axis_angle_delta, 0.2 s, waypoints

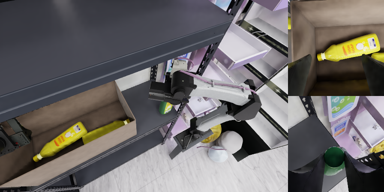R 219 -341 262, 72 -54 -44, -60 -80 1, 32. L 274 336 290, 81 -3 -58, -4 -100 -1, 87. Camera -86 -22 800, 48 -26 -84, -47 -88 0

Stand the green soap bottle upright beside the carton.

right position: 0.3 0.2 0.3; rotation: -0.40 -0.90 -0.16 3.3; gripper: 0.0
left position: 0.0 0.0 0.0; rotation: -0.20 -0.96 0.20 0.1
